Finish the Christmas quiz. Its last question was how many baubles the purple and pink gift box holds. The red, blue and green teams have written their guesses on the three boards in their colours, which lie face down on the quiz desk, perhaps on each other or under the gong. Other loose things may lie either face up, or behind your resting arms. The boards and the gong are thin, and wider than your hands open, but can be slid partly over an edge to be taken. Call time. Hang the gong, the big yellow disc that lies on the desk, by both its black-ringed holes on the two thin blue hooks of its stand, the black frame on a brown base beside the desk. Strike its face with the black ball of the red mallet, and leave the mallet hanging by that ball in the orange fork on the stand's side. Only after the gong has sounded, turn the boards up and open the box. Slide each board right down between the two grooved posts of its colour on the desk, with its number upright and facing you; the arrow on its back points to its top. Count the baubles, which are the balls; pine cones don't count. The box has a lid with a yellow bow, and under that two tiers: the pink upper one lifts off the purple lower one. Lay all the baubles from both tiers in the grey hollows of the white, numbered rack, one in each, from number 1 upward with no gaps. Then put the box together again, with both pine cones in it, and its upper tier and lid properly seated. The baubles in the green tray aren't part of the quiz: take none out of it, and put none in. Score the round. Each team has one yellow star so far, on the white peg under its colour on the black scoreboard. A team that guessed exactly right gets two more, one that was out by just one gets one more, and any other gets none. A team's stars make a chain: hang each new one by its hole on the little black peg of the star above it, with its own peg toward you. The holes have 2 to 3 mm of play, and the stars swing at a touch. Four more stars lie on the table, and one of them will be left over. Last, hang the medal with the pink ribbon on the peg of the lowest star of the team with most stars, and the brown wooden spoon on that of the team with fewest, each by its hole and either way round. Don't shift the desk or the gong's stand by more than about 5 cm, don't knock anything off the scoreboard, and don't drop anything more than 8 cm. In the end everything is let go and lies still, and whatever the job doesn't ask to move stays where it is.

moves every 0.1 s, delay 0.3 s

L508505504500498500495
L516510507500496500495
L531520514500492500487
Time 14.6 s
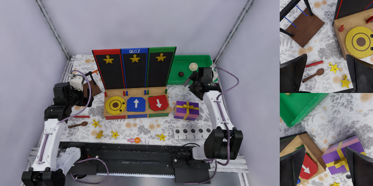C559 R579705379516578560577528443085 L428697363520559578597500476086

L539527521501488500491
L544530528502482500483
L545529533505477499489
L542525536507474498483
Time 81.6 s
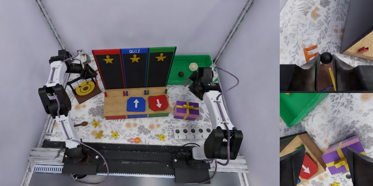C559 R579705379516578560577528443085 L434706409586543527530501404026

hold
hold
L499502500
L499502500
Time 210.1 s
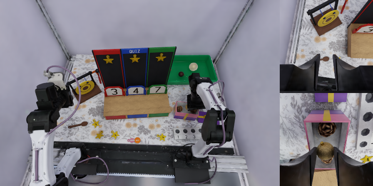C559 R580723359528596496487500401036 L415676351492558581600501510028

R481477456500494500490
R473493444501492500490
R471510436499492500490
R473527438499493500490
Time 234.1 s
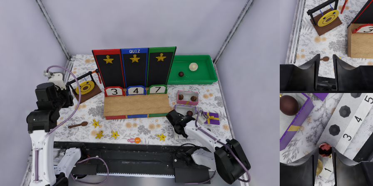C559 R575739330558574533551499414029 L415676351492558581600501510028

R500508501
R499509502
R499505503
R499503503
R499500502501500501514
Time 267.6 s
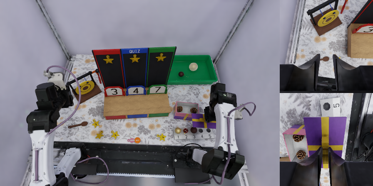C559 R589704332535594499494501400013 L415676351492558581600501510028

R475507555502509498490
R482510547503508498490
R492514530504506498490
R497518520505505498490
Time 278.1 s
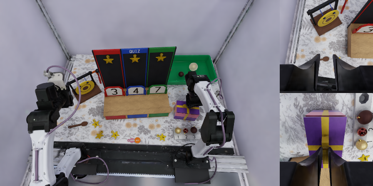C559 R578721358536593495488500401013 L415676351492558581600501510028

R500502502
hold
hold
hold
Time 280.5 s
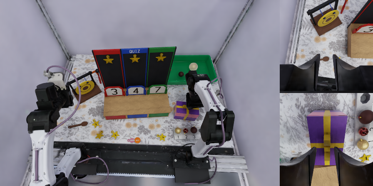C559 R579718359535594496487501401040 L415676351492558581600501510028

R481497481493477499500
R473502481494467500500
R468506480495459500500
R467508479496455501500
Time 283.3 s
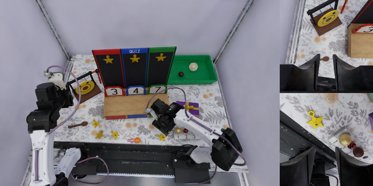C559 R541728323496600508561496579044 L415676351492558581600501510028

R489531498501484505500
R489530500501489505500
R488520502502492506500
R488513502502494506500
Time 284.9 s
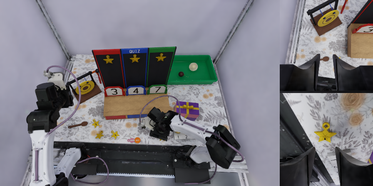C559 R537740321488599503529500596044 L415676351492558581600501510029

R502510500500504500500
R502515499500506501500
R502518500500508501500
R500517501500508501500
R499516502500508501500
R499511502500507501500
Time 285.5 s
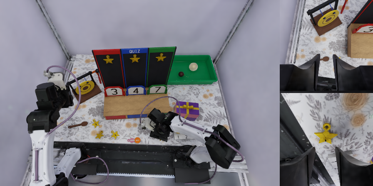C559 R538743320488599504530500595044 L415676351492558581600501510029

R499507502500506500500
R500504502500505500500
R500503502500504500500
R501502502500503500500
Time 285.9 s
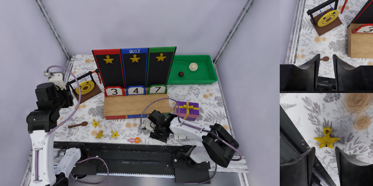C559 R537746320487599504533500594044 L415676351492558581600501510029

R502502501499503499500
R502502501499503499500
R502502500
hold
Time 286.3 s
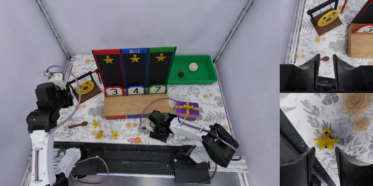C559 R537747320486599505534500594044 L415676351492558581600501510029

hold
hold
R501502501
R501504501
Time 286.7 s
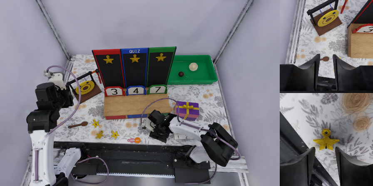C559 R537747320487599504536501593044 L415676351492558581600501510029

R502505501501501500500
R502506501
R501505501
R500503502
R500502502
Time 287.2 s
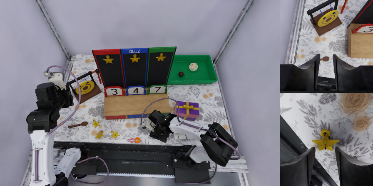C559 R537748320487599504537501593044 L415676351492558581600501510029

hold
hold
hold
hold
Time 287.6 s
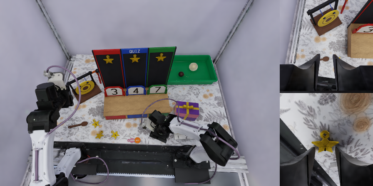C559 R537749320487599505538501593044 L415676351492558581600501510029

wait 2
R501500500500500500473
R500500500500500500473
R500500499500500500480
R500500499499500500489
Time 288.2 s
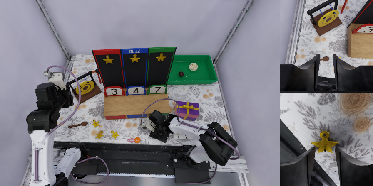C559 R537749320487599505538500593041 L415676351492558581600501510029

R500500499499499500489
R500500499500499500489
R500490499
R500479499
R499465500500500500490
R496452503502501502490
R487443514508506507490
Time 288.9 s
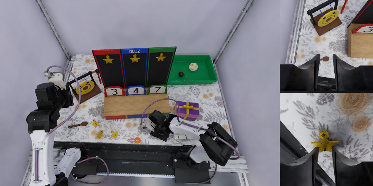C559 R538749320487599505538500593029 L415676351492558581600501510029

R483443520512510509490
R479443526515516512490
R476442532518519514490
R473440536521522516490
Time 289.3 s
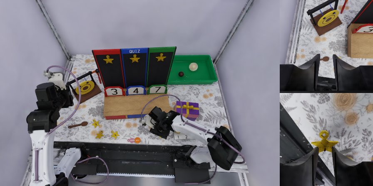C559 R535736323482598510540498592029 L415676351492558581600501510029

R470437539524523517490
R468435541525523519490
R464433544527523520490
R463430546528524522490
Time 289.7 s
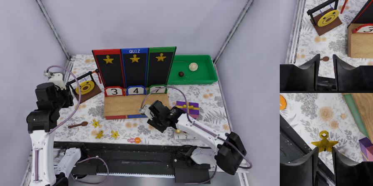C559 R529724331476593527554490583029 L415676351492558581600501510029

R462427548529525523490
R462426549529525523490
R463427549529525523490
R464427549530526523490
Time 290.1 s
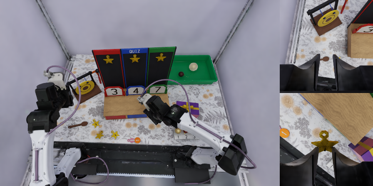C559 R521709341472581551571483568029 L415676351492558581600501510029

R465425547530526524490
R466421547531526525490
R467418547531526526490
R469417545530526526490
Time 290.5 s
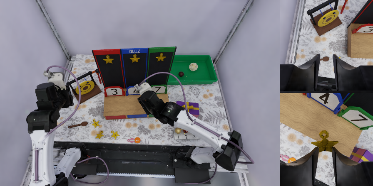C559 R512695353474563573585480548029 L415676351492558581600501510029

R471418542530525526490
R478431539525521522490
R485444537521517519490
R493460535515512514490
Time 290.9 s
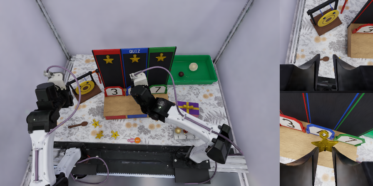C559 R501678368484536592596486523029 L415676351492558581600501510029

R496470534511508511490
R501475532508506509490
R500476528507504508490
R497475517507501507490
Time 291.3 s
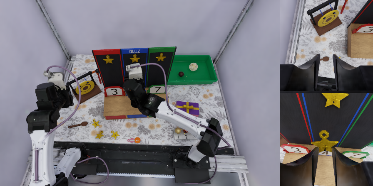C559 R496672378491524597599493511029 L415676351492558581600501510029

R495474509506499507490
R495474503506499506490
R495474502505499506490
R496474502505500506490
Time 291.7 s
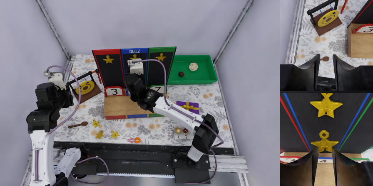C559 R497673385495522597600494507029 L415676351492558581600501510029

R496475502505500506490
R497479502505500505490
R498487501503500503490
R500494500
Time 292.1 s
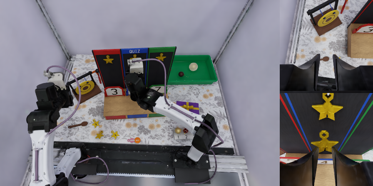C559 R497670385494520598600497507029 L415676351492558581600501510029

R500496499
R501498499
hold
hold
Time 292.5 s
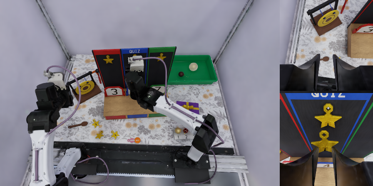C559 R496667386493517598600499507029 L415676351492558581600501510029

hold
R502500503
R504500506
R505501509500501501490
R506501512
R503501510
R500501506
R497502504
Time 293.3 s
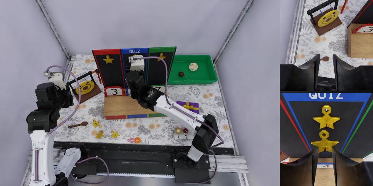C559 R497666386494517598600499506029 L415676351492558581600501510029

R497503503
R497504503
R497504503
R498504503
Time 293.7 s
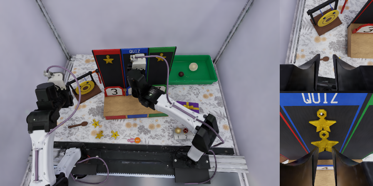C559 R498666388495516599600500505029 L415676351492558581600501510029

R499504502
R500502502
hold
hold
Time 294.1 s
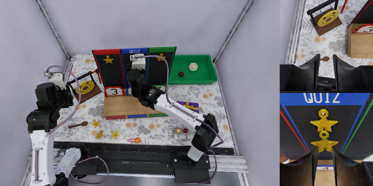C559 R498666388494517598600500506029 L415676351492558581600501510029

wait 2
R499501502501500501490
R499502504
R499503507
R499505508500499501490
R499505505
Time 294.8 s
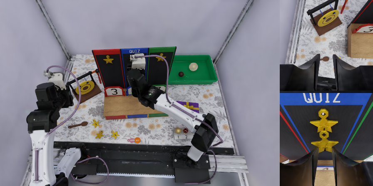C559 R497666389494516599600501506029 L415676351492558581600501510029

R499504502
R499502500
R499502499
R499503499
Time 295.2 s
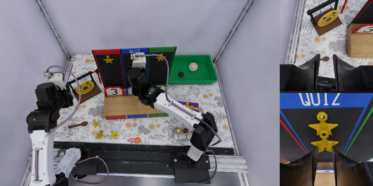C559 R498667391493516599600502506029 L415676351492558581600501510029

R500503499
R500503499
R500503499
R500503499
R500503499
R500503499
R500503499
R500503499
R500503499
R500502499
R500502500500500497490
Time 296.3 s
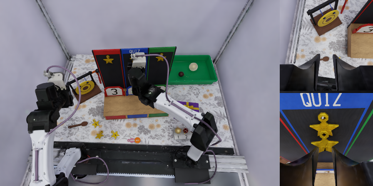C559 R497667391493515599600503507029 L415676351492558581600501510029

R501501500501500495490
R501502500501499493490
R501502501501499492490
R501502501500500493490
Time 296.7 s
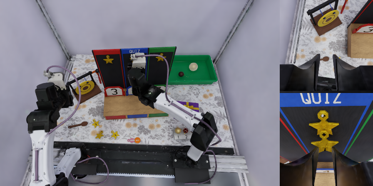C559 R497668391493516598600501507029 L415676351492558581600501510029

R500501500500500496490
hold
hold
hold
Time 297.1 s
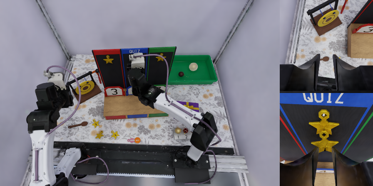C559 R498668391493516598600496508029 L415676351492558581600501510029

R499501501
R499500502
R499499503501501501490
R499498504
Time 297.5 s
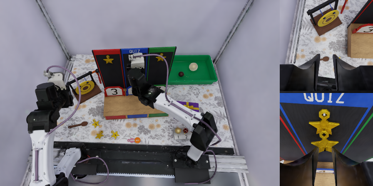C559 R498668391493516598600494508029 L415676351492558581600501510029

R499498504
R499498503
R499499503
R499499503
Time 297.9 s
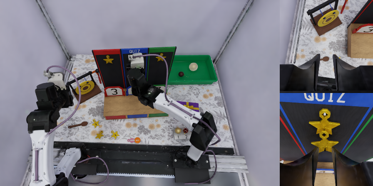C559 R498669392493516599600494508029 L415676351492558581600501510029

R499499502
R500499502
hold
hold
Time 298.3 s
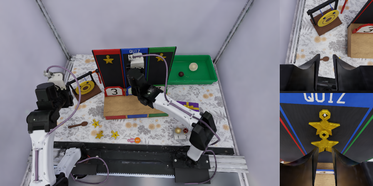C559 R498669392494515599600495507029 L415676351492558581600501510029

hold
hold
hold
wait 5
R500499500
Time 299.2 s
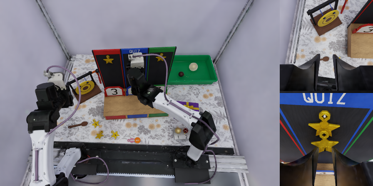C559 R497669393493515599600495507029 L415676351492558581600501510029

R499500502
R499501503501500501490
R499502504
R499503504
R499502503
R499501502
R499501502
R499501502
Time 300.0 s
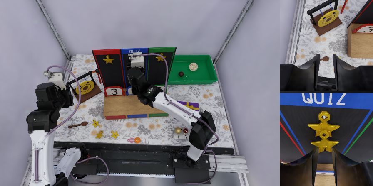C559 R498669393494515599600495507029 L415676351492558581600501510029

R499501501
R500503501
R500504500
R500504500
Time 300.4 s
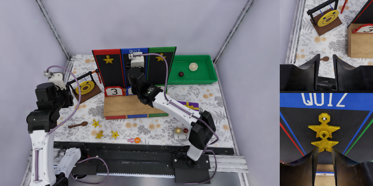C559 R497668394493514599600496507029 L415676351492558581600501510029

R500503500
R501503500
R501503499
R501503499
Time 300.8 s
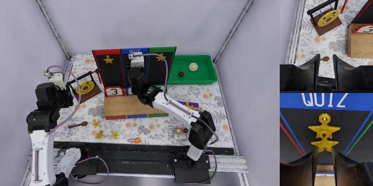C559 R497668394493514599600496507029 L415676351492558581600501510029

R500501499
hold
hold
hold
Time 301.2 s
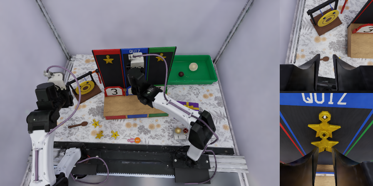C559 R497669394493514599600496507029 L415676351492558581600501510029

R500499500500501500530
R500499500500501500530
R500499500500501500525
hold
hold
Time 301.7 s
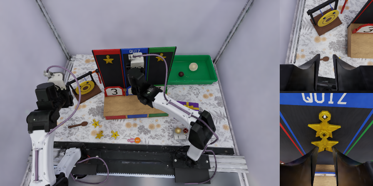C559 R497669394493514599600496507057 L415676351492558581600501510029

hold
R501497499
R501497499
R501497499
